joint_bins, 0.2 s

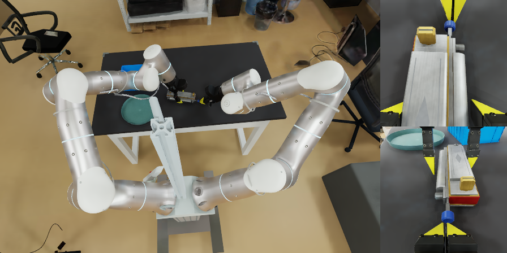R joints 10 -38 -4 129 -11 88 -61, 555 -156 22, 19 68 -71, 97 -26 1, 0. L joints -14 -62 11 86 22 46 77, 605 -25 25, -8 -34 -94, -96 26 -1, 64. Camera -173 -29 1036, 48 -3 -88, -9 -100 -2

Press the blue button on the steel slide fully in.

123 144 131 133 128 116 125 0 127 129 128 128 128 126 128 67
